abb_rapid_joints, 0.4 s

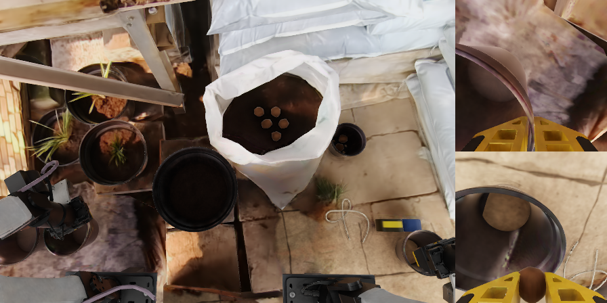R joints -73 106 52 -42 -1 90, 84 -497 128, 0 12 -99, -29 95 11, 15. L joints 36 104 32 -21 0 5, 162 372 77, -5 -2 -100, 52 -85 -1, 3. Camera 166 -21 881, 22 1 -97, 1 -100 -1
T_ROB_R: MoveAbsJ [-72.6,106.2,52.0,-42.4,-1.3,90.5], vmax, fine, tool0;
T_ROB_R: g_MoveTo 15.3;
T_ROB_L: MoveAbsJ [36.1,104.3,31.6,-20.7,-0.1,4.8], vmax, fine, tool0;
T_ROB_L: g_MoveTo 2.8;

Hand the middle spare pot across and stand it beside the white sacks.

T_ROB_R: MoveAbsJ [-73.8,113.9,50.0,-29.2,0.3,89.5], vmax, fine, tool0;
T_ROB_R: g_MoveTo 11.9;
T_ROB_L: MoveAbsJ [36.0,103.0,31.8,-20.7,0.1,5.3], vmax, fine, tool0;
T_ROB_L: g_MoveTo 0.0;
